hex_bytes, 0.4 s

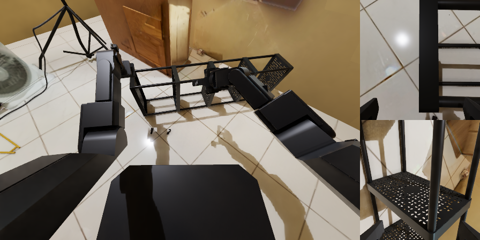R 149 430 482, -14 72 68, -14 -70 70, 69. L -282 409 499, -10 86 49, 98 0 19, 79. Base. Camera 778, 1 87 50, 100 -1 0

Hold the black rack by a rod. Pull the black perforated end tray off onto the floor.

7F87C58457FD7FC7F94CA7E380884B7F18157F732B800800800
